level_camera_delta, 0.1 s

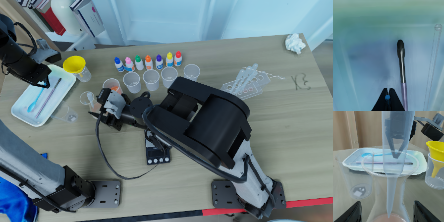R -219 496 195, -95 7 30, 30 -2 95, 51. L -417 522 285, -3 100 -7, 90 -1 -43, 3. Camera 553, -1 94 34, 100 1 0

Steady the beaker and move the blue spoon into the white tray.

R497502504498502500499 L507495492498503495516
